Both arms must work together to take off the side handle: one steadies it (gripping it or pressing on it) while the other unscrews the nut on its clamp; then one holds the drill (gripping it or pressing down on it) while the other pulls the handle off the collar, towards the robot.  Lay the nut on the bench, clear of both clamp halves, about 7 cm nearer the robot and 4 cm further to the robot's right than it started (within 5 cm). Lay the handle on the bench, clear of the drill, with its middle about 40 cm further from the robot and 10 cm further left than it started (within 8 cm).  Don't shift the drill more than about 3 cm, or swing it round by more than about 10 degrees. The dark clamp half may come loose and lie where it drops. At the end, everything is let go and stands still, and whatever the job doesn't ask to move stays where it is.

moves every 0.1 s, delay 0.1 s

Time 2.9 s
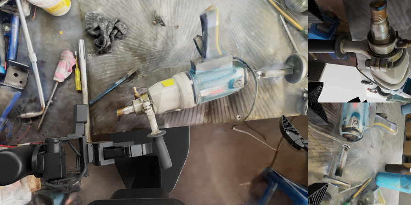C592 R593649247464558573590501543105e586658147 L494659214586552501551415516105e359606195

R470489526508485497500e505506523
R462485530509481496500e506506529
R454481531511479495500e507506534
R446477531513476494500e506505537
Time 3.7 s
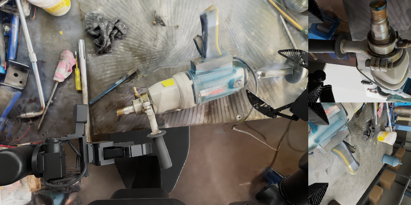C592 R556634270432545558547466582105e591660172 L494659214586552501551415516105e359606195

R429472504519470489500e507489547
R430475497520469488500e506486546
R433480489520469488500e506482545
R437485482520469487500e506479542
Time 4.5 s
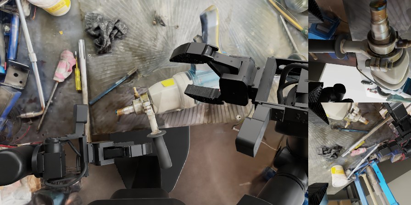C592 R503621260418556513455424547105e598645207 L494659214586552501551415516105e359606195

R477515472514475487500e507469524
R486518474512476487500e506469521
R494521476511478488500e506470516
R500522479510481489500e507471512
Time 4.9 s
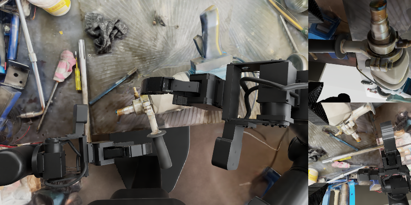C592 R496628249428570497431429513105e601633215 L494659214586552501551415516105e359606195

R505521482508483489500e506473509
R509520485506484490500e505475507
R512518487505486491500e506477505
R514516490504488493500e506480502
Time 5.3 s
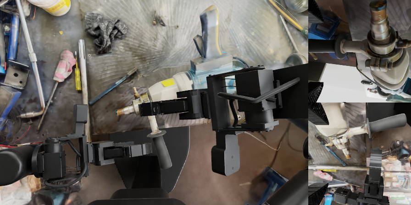C592 R498635242439579489422438491105e603624218 L494659214586552501551415516105e359606195

R514514492504490494500e506483500
R513512494503492495500e505486499
R511508495502494496500e504489499
R508506497501496497500e503492499
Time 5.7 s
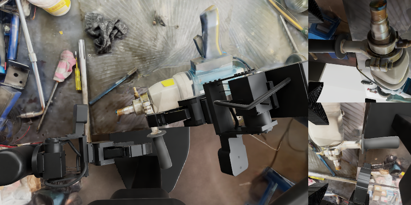C592 R504641239447584485420445477105e605618218 L494659214586552501551415516105e359606195

R505503499e502495499
R502501500e501498499
hold
hold
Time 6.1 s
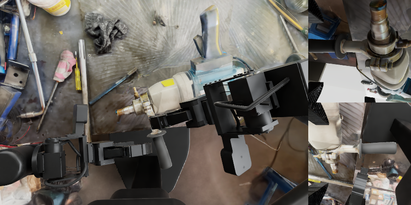C592 R505642238450585484419447474105e605616218 L494659214586552501551415516105e359606195

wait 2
R497505499500500500460 L502504500500500500461
R493509498500500500460 L504508500500500500461
R491512496499499500460 L504509500500499500466
R490512496499499500460 L505509499500499500481
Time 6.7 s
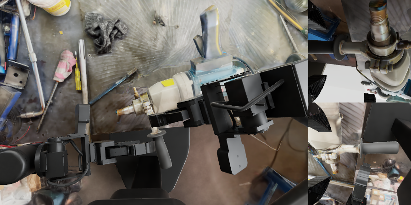C592 R504644238450585485419447474077e605617218 L495661214586552502551415516078e359607197

R491512496499500500460 L505508498499500499495
R491511495500500500468 L505508498
R492510496500500500481 L503508500
R493509496499499500492 L505507500
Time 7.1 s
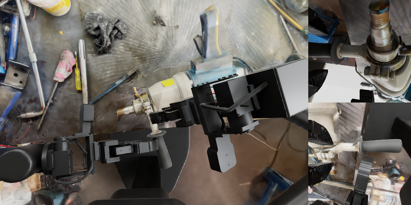C592 R500649237450585485419447475029e603620220 L497664214586551501550415516067e361608201

R494509496 L506505500
R495508497 L506504500
R496507497 L506504500
R496506497 L505504500
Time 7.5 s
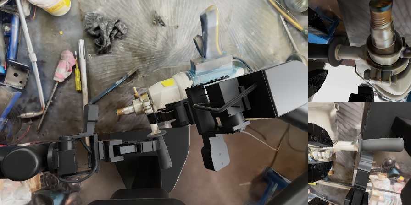C592 R498652237450585484419447474027e602621220 L500666214586551501550415516067e363609205

R496506497 L505503500
R496505497 L504503501
R497504498 L502502500
R497503498 L502502501
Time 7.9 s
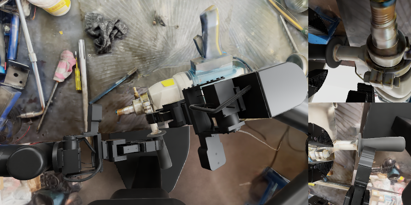C592 R497653236450585484419447474027e601622221 L501667214586551501551415516067e365610208

R497504498 L504502501
R497504498 L504502500
R498504497 L503501500e502507501
R498503498 L503501501e501507500
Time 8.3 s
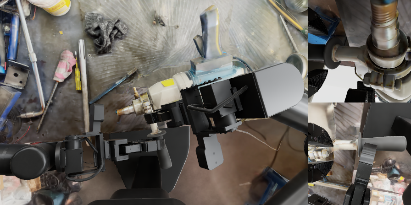C592 R496654236450585484419447474027e601623221 L503668214586551501551415516067e366611210

R498503498 L503501501
R498503498 L502501501
R498503498 L502501501
R498503498 L502501502
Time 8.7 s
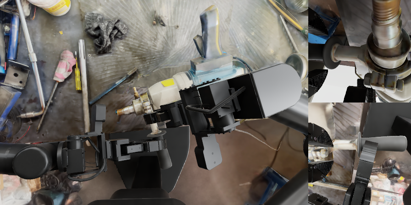C592 R496655236450585484419447475027e601623221 L503669214586551501550415517067e366613210

R498503498 L502501501
R498503498 L502501501
R498502498 L502501501
R498502498 L502501501
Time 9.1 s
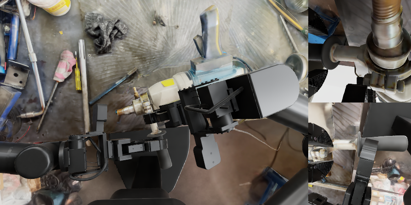C592 R495656236450585484419447475027e601624221 L504669214586551501550415517067e367613212

R498503498 L502501501
R498503498 L502501501
R498503498 L502501501
R498502498500500500479 L502500501501500500460
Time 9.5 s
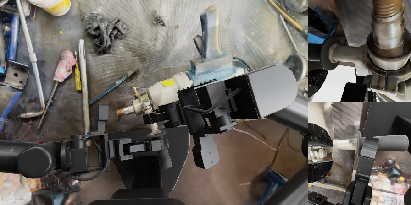C592 R495657236450585484419447474027e600624221 L505670214586551501551415516067e368614213

R499501498500500500479 L501500501501500500460
R499500498500500501486 L500500501500500500468
R498500498500500501488 L500500501500500500471
R498500498500499500488 L500500501500500500471
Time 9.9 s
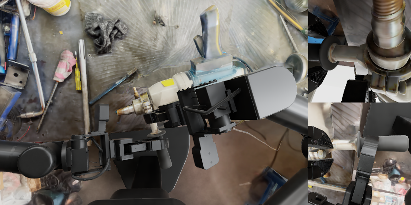C592 R495657236450585485419448475019e601624221 L505670214586551501551415516055e368614213

R499500498499499500488 L500500501500500500471e499504497
R499500498 Le499504497
R498500498
R498500498
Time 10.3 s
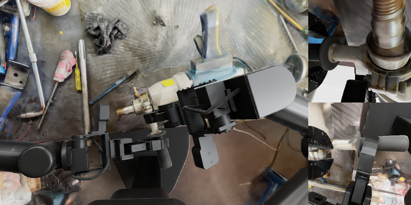C592 R495657236450585484419448474019e600625221 L505670214586552501551415516055e368615213

R499500498
R499500498
R499500498
R499500498
R499500498
R499500498
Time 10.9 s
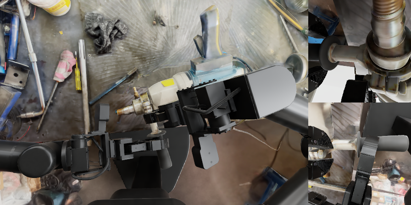C592 R495657236450585484419448474019e599624223 L505670214586551501551415516055e368615212

R499500498
R499500498
R499500498
R499500498
R499500499503500493490
R499500499505500485490
R499500498507499481490
R499500498507499481490
R499500498507499481490e471473530
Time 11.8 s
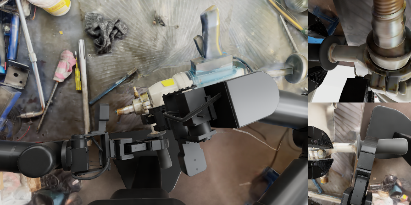C592 R495657236470595490409468473019e593622230 L505670214586551501551415516055e368615212

R499500498507498481490e470466530
R500500499507498480490
R500500498507499481490
R499501498507499481490e462460521
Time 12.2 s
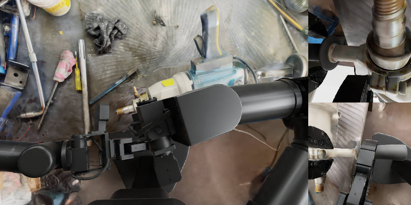C592 R495658236498600499404497471019e580612242 L505670214586552501551415516055e368615212

R499501499507499481490e460446517
R499500499504499489514
R499500499501499497513
R499500499499499500510
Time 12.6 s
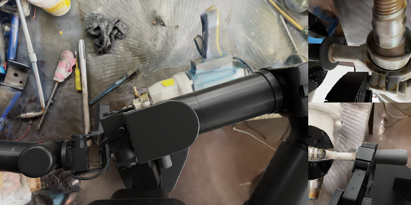C592 R495658235518598505406518471024e568598248 L505670214586552501551415516055e368615212

hold
hold
hold
hold
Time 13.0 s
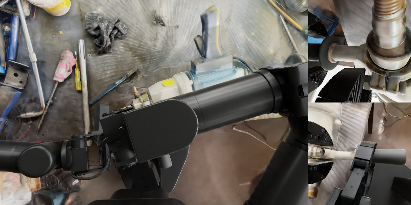C592 R495658235518598505406518470030e569598247 L505670214586552501551415516055e368615212

R500495500498500508500
R500490500495500516500
R502492501493501519500e547496480
R502498501493501519500e546496476
R505500502494501518500
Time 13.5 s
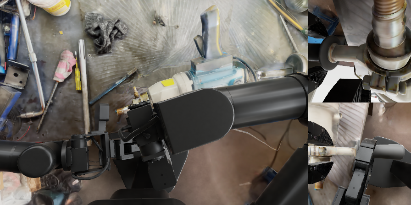C592 R494655235495600498405494469030e582599241 L505670214586552501551415516055e368615212

R504501501494501518500
R503501501493501519500
R503501501493501519500
R503504501494501514500
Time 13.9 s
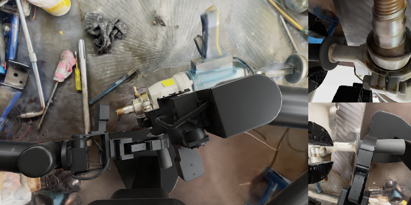C592 R494655235467594490411466471030e596603231 L505670214586552501551415516055e368615212

R501505500496501510500
R499505500497501508500
R500505500497501507500
R500504500497501506500
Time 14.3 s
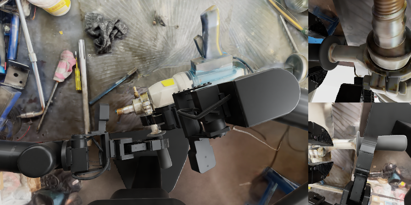C592 R494657235453587486417451474030e603607224 L505670214586552501551415516055e368615212

R501503500498500503476
R501501500500500501476
R500500501500500500482
R499499500500500500488
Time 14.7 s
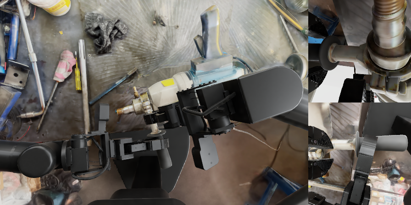C592 R495658235450585484419447474019e604608222 L505670214586552501551415516055e368615212

R499499500500500501488
R499499500500500501488
R500500500503500492490
R500500500506500484490
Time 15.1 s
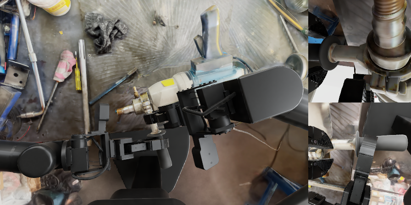C592 R495658235454587485416451475019e602607224 L505670214586552501551415516055e368615212

R499499500507499481490
R500499500507499481490
R500500500508499482490
R499500500508499482490
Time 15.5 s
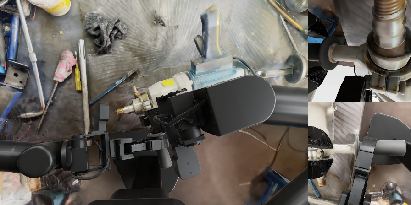C592 R495658235477597492407475472019e593603234 L505670214586552501551415516055e368615212

R499500500507499481490
R499500500507499481490
R499500499504499489490e475472510
R499500498502499497490e493473500
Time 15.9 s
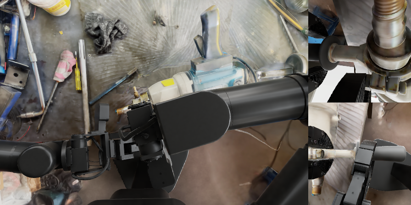C592 R495658235504600501404504471019e579596243 L505670214586552501551415516055e368615212

R500499498
R500500497
R500500496
R500500495e501484497
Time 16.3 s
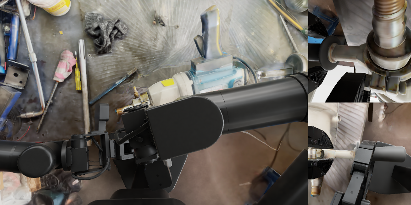C592 R496658235504600502404505471019e578590243 L505670214586552501551415516055e368615212

R500499495e501481496
R501499495
R501499494
R501499494
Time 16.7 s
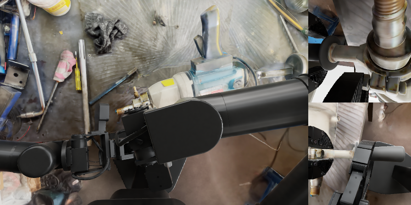C592 R496658234504600502404505471019e578586242 L505670214586552501551415516055e368615212

R501499495
R500499498e500488497
Re500489497
R503500502
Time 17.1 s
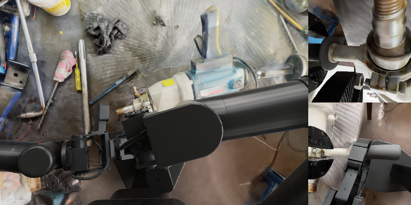C592 R495658232503600501405503470019e578585242 L505670214586552501551415516055e368615212

R502501501
hold
hold
hold
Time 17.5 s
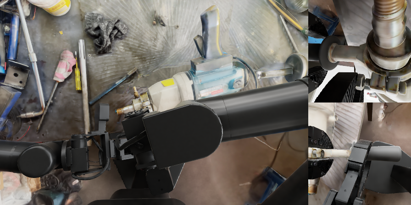C592 R496658233504600501405504470019e579584241 L505670214586552501551415516055e368615212

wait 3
R504498497497500508490
R508497495494500515490
R513499496495504512490
R514501497496507508490
R514501497496507507490
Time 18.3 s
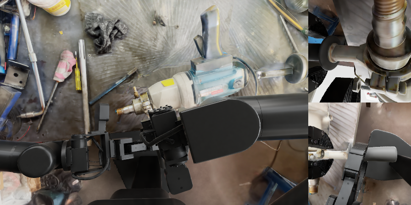C592 R499657231488599496404488473019e591588234 L505670214586552501551415516055e368615212

R512501499496506505490
R512501498496506504490
R513502497496507505490
R514502498496508506490
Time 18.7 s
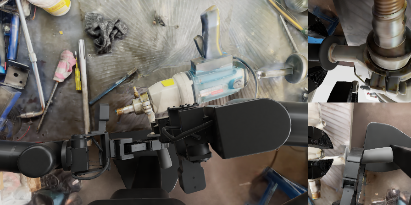C592 R504657230480598493404479483019e601592225 L505670214586552501551415516055e368615212

R513502498496507505490
R512506498496506506490
R511509498496506507490
R512510497495507507490
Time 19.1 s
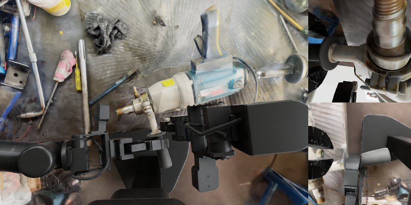C592 R509658230470595491405469493019e609596214 L505670214586552501551415516055e368615212

R509508497496506505490
R504511498497504504490
R501514498498502504490
R501515497498502504490
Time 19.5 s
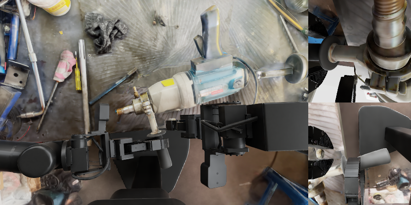C592 R511663229461592490408461500019e614600205 L505670214586552501551415516055e368615212

R501515498498503505490
R501516498498503505490
R501515498498502504490
R498514497
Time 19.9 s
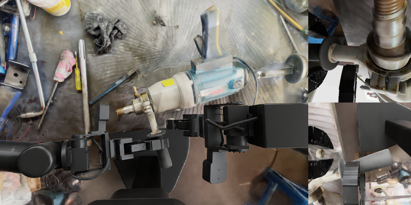C592 R511668229455589490411455503019e615602202 L505670214586552501551415516055e368615212

R496514497
R494514497
R493514496
R496509496
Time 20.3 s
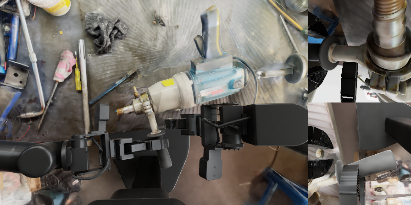C592 R509674229454588490411454504019e615604203 L505670214586552501551415516055e368615212

R497507496
R496509498
R497506498499500500514
R499502498499500500506
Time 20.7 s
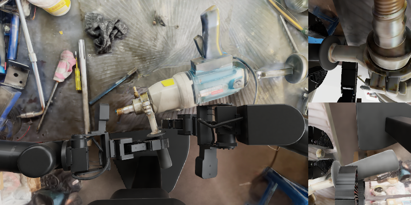C592 R508676228454588490411454504019e614604204 L505670214586552501551415516055e368615212

hold
hold
hold
hold
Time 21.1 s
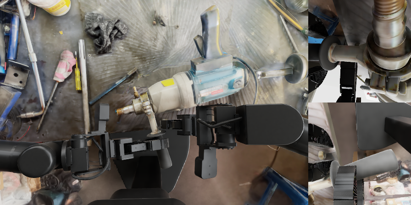C592 R508677228454588490411454504025e614604204 L505670214586552501551415516055e368615212

R503496501
R505490501
R507487504
R507486505
R507486505
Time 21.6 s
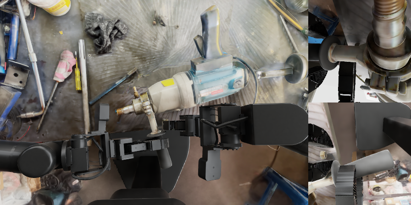C592 R509673227454588488411454504025e615604203 L505670214586552501551415516055e368615212

R507486505
R507486504
R507486505
R507486505
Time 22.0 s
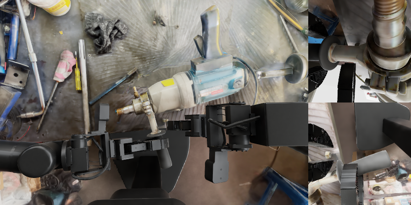C592 R512667228454588488411454504025e616602199 L505670214586552501551415516055e368615212

R508486505
R505491504
R502497503
hold
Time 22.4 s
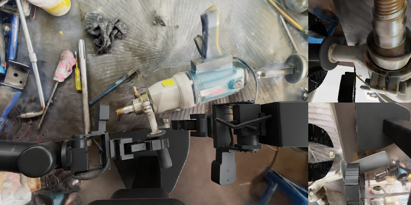C592 R514664229454588489411454504025e616602198 L505670214586552501551415516055e368615212

hold
hold
R499495503503493499520
R498490504507486499520
R496488506508483499535
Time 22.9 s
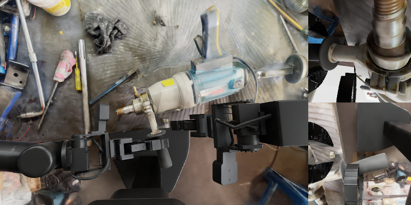C592 R514662229456589488411455493039e615601201 L505670214586552501551415516055e368615212

R497488507508483499526
R496488507508483499537
R496488507509483499526
R496489507509483499537
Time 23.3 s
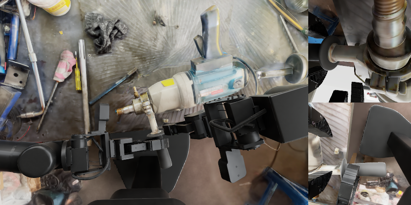C592 R513658231460591487414458470073e612598209 L505670214586552501551415516055e368615212

R496490507508483499526
R495491508508483499517
R495492508508483499507
R495493508508483500500
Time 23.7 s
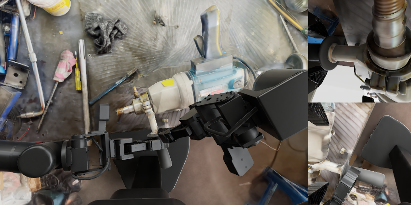C592 R512655233465593489425465445105e606595218 L505670214586552501551415516055e368615212

R495494508507483500500
R495495508507482501500
R495496508506482501500
R494497508506483501500
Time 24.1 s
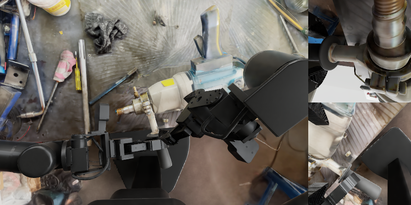C592 R511653236468594490442472424105e600593226 L505670214586552501551415516055e368615212

R494498508506483502500
R494499507505482502500
R494500507505482502500
R493501507505482502500
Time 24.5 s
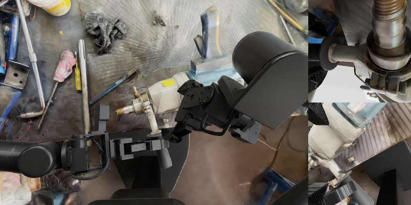C592 R509652240470595490464479409105e594594232 L505670214586552501551415516055e368615212

R493501508505482503500
R494499509507482502500
R495499509508480502500
R495500508508479502500
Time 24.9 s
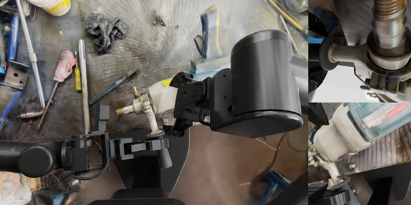C592 R507654244469595490486485402105e591593235 L505670214586552501551415516055e368615212

R495501507507478502500
R495503504507478501500
R495504503507478501500e512486488
R497510501505482500500e510484489
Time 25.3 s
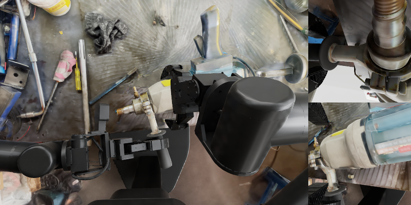C592 R505654248469595491514495401105e592594234 L505670214586552501551415516055e368615212

R499514503503488499500
R498511501502493500500
R498511498
R498511498
